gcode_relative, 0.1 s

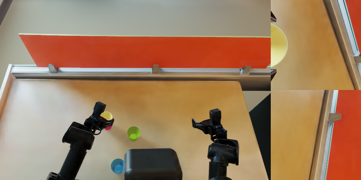R 468 -341 174, 80 21 -56, 27 -96 2, 107. L 481 186 137, 61 -35 -71, -50 -86 0, 79. Camera -26 55 1337, 49 -3 -87, -1 -100 2

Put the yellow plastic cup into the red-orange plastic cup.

T2 G91 G1 X-2.6 Y-2.8 Z3.9 A0.1 B0.1 C0.1 S95.7
